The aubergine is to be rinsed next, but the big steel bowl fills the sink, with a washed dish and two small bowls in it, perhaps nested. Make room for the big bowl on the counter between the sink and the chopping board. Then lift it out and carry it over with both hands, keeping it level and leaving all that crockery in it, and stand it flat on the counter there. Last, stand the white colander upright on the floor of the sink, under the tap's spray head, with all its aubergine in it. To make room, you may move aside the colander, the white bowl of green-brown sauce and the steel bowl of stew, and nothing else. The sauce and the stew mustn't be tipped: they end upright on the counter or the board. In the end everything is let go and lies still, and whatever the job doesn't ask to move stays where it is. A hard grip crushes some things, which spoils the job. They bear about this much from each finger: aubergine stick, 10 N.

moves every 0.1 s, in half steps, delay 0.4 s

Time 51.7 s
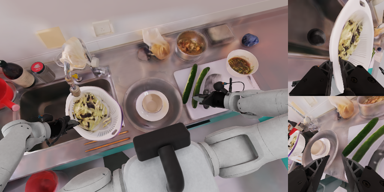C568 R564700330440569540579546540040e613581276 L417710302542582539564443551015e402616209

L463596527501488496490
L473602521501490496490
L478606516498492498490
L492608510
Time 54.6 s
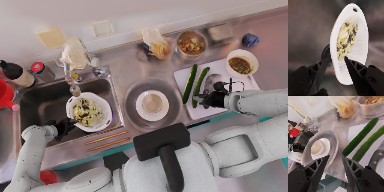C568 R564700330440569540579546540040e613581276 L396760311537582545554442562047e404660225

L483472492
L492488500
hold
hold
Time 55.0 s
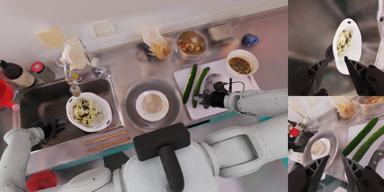C568 R564700330440569540579546540040e613581276 L387746305536582544554443562047e401651220

hold
hold
hold
hold
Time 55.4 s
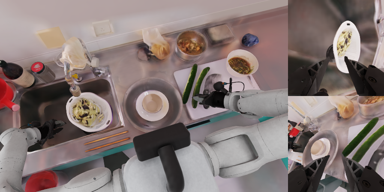C568 R564700330440569540579546540040e613581276 L386745304536582544554443562047e400649219

hold
hold
hold
hold
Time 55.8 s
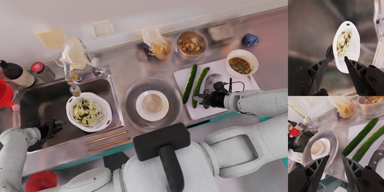C568 R564700330440569540579546540040e613581276 L386745305536582544554443562047e400649219

hold
hold
hold
hold
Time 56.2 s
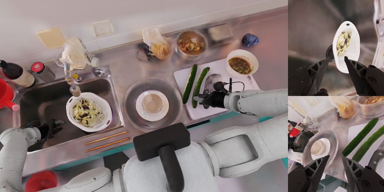C568 R564700330440569540579546540040e613581276 L386745305536582544554443562047e400649219

hold
hold
hold
hold
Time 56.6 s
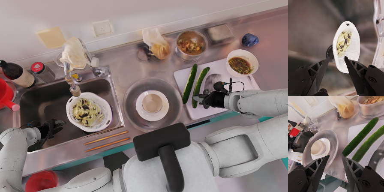C568 R564700330440569540579546540040e613581276 L386745305536582544554443562047e400649219

done
